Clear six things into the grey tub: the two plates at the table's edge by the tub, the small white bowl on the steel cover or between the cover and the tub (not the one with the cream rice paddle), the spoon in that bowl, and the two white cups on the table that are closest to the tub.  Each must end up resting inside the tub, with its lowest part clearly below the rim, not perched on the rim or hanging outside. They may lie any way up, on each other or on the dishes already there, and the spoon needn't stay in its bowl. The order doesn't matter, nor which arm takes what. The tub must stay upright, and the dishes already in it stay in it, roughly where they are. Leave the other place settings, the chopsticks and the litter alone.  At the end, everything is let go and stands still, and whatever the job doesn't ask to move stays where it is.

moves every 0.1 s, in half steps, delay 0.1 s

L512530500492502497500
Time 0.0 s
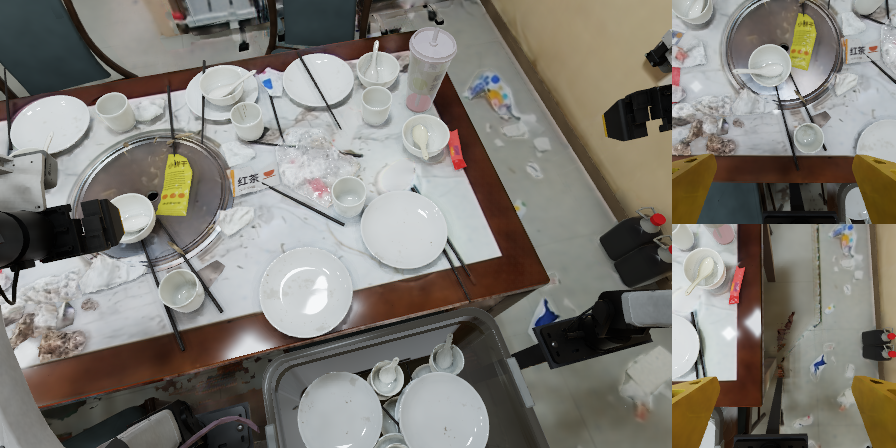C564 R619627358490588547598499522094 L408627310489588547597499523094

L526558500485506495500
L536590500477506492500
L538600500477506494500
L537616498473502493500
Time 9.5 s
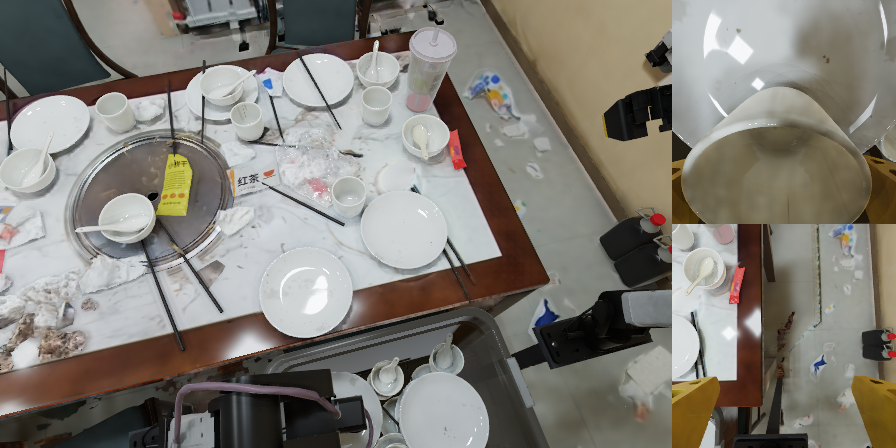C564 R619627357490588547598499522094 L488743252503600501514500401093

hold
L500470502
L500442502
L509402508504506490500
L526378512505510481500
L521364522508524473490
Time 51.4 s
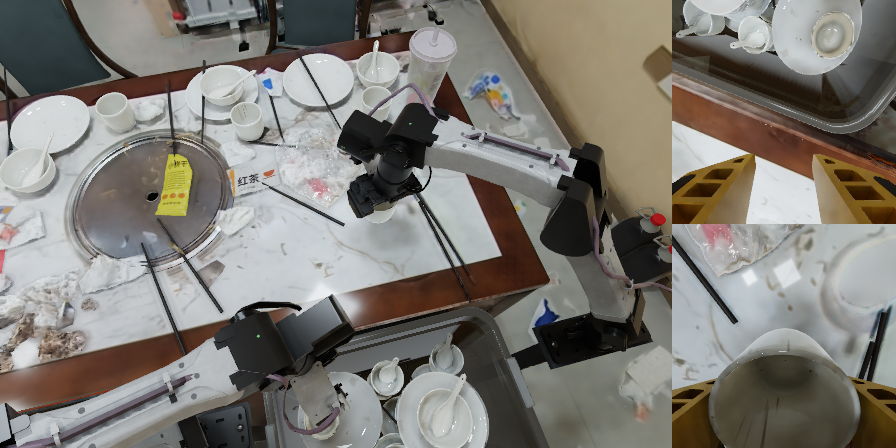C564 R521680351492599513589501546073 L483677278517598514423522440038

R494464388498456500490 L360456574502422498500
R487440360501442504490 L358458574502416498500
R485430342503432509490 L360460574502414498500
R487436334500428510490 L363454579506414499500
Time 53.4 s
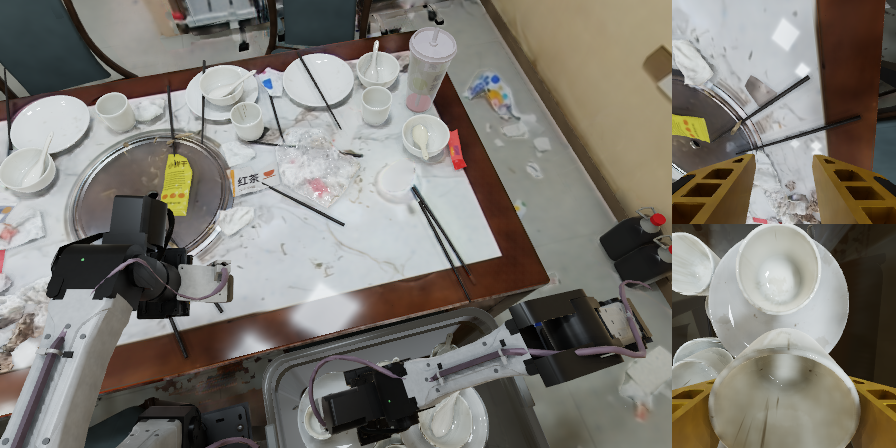C564 R510726258483598498476498597073 L435666302499597523503523403038

R513582484497492493490
R505558483496492497490
R497534481494492501490
R491518480493492503490
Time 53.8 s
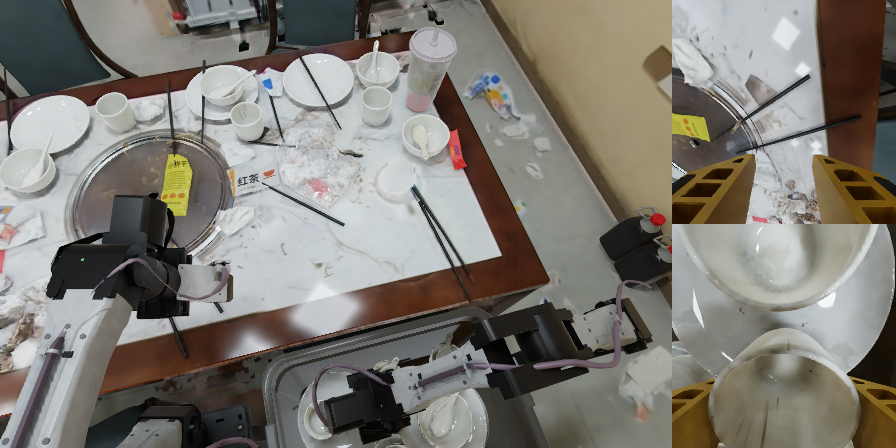C564 R513740258487599499476498597073 L435666302498597523503523403038

R493510481494492501490
R495508481494494501490
R497506481494494501490
R499506484494494499490
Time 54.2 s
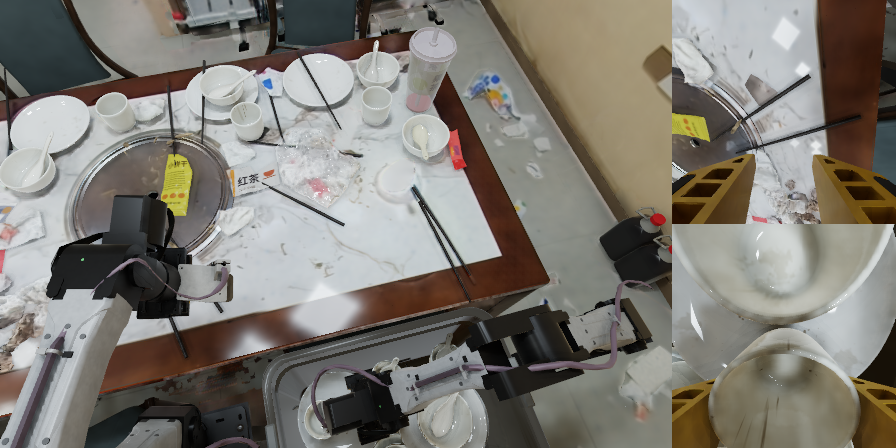C564 R512741258486599498475498597073 L435666302498597523503523403038

R499506484494494499490
R499506484496494499490
R502506486496494499522
R504506488496496499522
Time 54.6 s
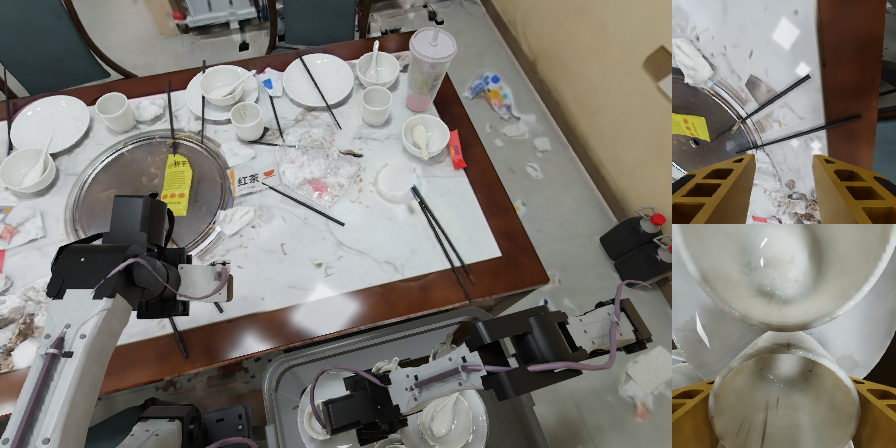C564 R511741257485599497475499597074 L435666302498597523503523403038

R503506492498496500519
R505504497
hold
hold
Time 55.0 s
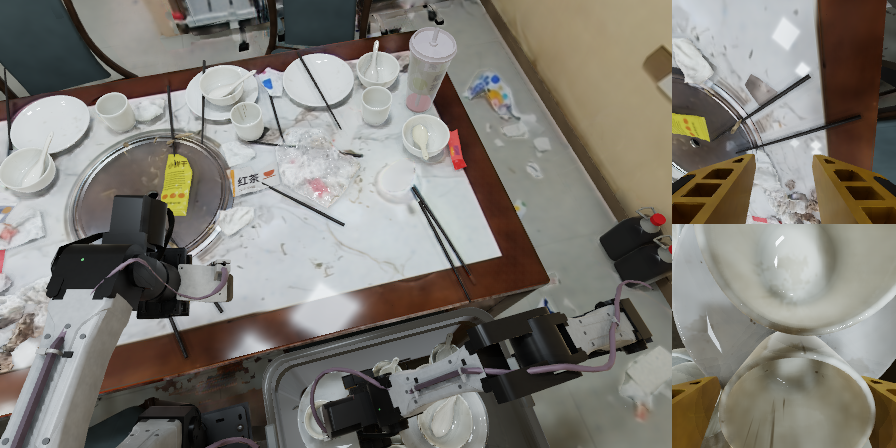C564 R511742255486599495472501596093 L435666302498597523503523403038

R504500503
R504500503
R504500503
R504500503
R504500503
R504500503
R504500503
R504500503
R504502503
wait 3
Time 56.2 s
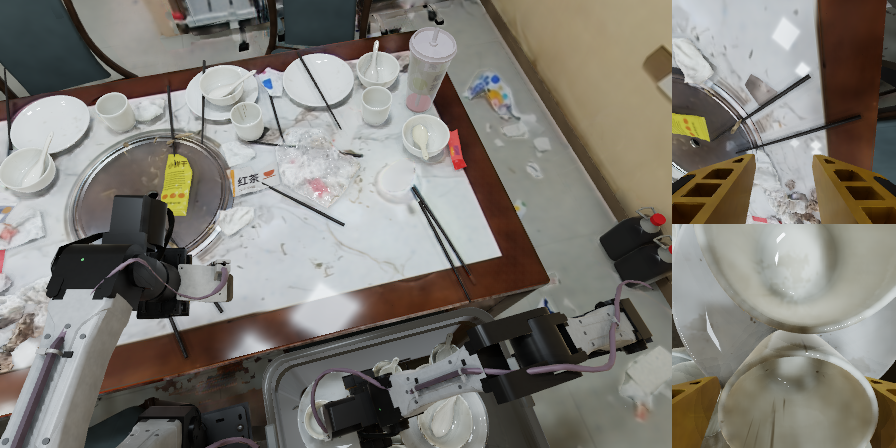C564 R512742255486599495472501596093 L435666302498597523503523403038

hold
R502468502
R504436503
R509390510500502502500
R498344512497504508500
R500318522496506513500
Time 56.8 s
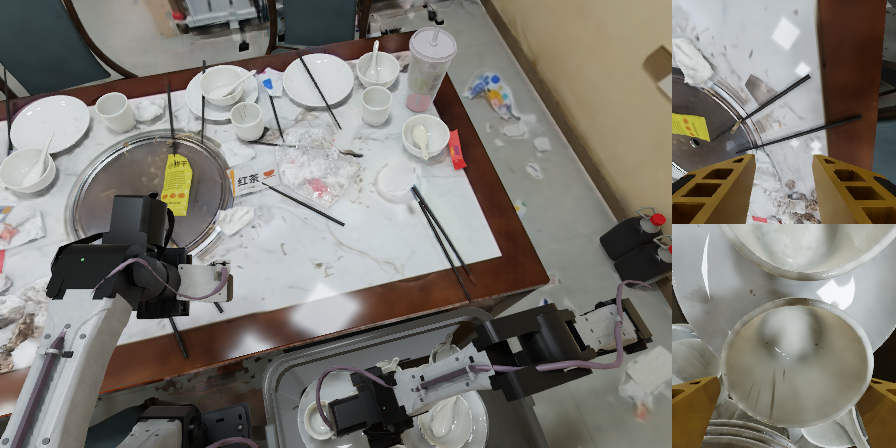C564 R517737257492600497472501596093 L435666302498597523503523403038

R510316536496508513500
R539332557499514508500
R552346575499518506500
R568362590499522506500
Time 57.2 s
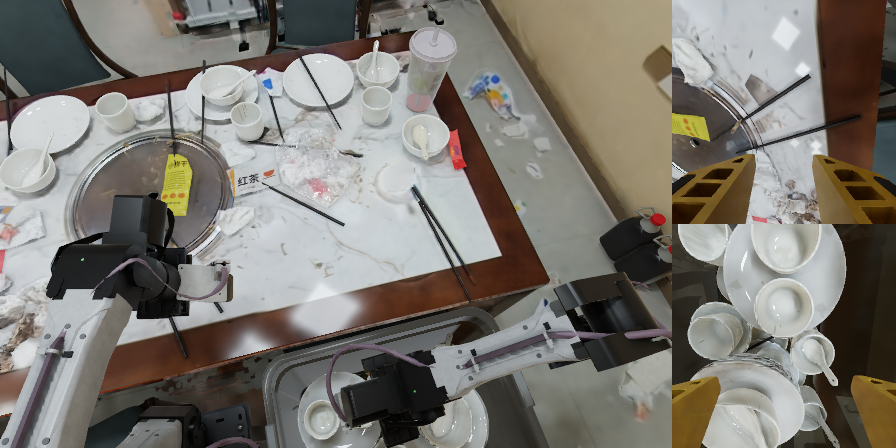C564 R522709261488599496475501597093 L435666302498597523503523403038

R576370595499524508500
R584382603499530508500
R590394606499532506500
R599408612499538506500
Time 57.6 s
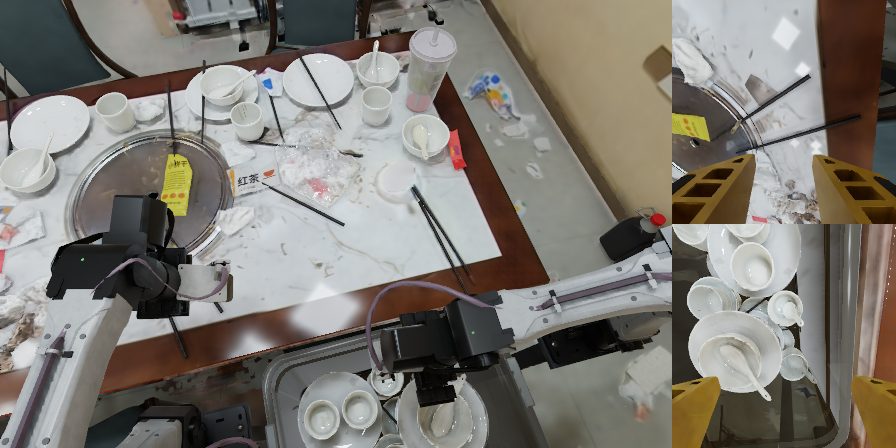C564 R536689277487599498487500599093 L435666302498597523503523403038

R603418612499542506500
R609428615499548504500
R609436615499554504500
R613448616501562504500
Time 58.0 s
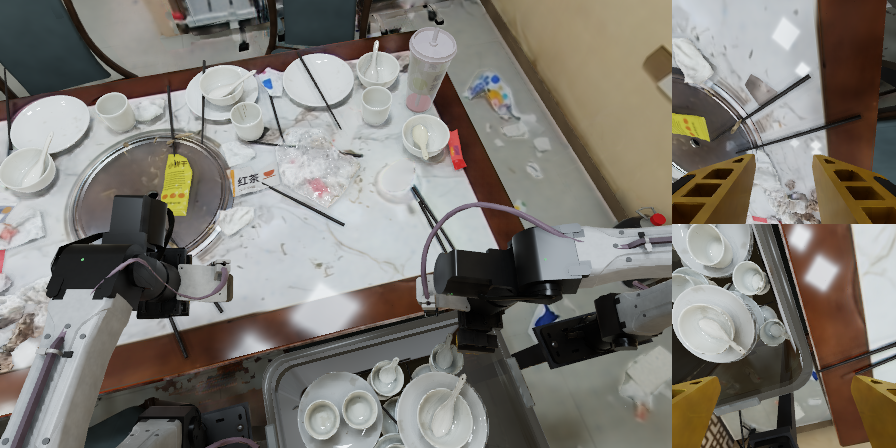C564 R555677296486599501511500599093 L435666302498597523503523403038

R615456614501566504500
R603466600502564502500
R591476586500560502500
R567486562500546502500
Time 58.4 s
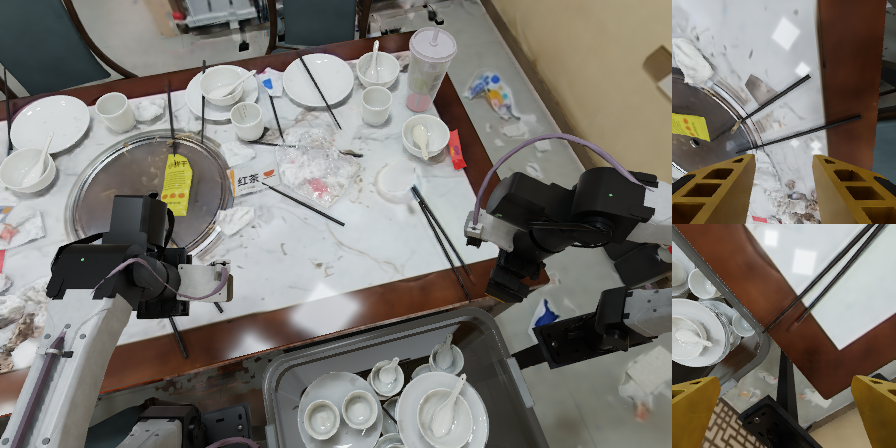C564 R573670315486599507546500589093 L435666302498597523503523403038

R552492543500534500500
R529494519500518500500
R519494507500510500500
R514494502500506500500
